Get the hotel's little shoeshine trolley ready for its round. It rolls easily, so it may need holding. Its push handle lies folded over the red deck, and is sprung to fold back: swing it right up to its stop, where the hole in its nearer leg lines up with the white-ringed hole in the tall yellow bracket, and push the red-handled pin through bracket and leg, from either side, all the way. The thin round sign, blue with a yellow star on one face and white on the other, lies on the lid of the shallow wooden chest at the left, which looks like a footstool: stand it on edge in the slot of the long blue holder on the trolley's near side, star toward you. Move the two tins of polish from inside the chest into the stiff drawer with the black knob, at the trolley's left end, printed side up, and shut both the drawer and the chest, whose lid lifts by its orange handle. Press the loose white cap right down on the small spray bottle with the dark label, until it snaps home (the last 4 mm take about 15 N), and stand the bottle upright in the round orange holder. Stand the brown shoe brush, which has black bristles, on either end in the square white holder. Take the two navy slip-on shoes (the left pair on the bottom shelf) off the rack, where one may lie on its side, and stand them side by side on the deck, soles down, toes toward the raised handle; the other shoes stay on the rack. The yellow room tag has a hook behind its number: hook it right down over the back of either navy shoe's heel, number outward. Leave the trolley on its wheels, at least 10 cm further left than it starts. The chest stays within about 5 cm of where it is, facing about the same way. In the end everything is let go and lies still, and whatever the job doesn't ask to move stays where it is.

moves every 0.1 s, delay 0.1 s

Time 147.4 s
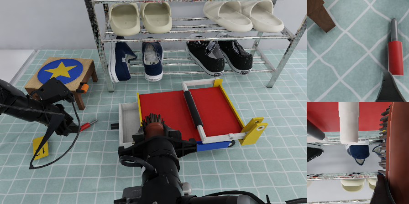C546 R499589316487544589401499486042 L436622343533589533569501427040

R500503499
hold
hold
R500498500
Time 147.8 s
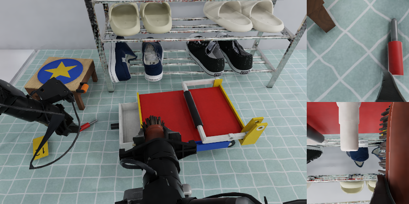C546 R499591316486544589401499485042 L436622343533589533569501427040

R501497500
R501498500
R501498500
R501497500
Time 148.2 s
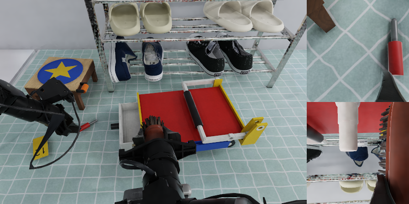C546 R498590316486543589401499485042 L436622343533589533569501427040

R501497500
R501497500
R501497500
R501497500
R502498500
R502498500
R502499500
R503499500
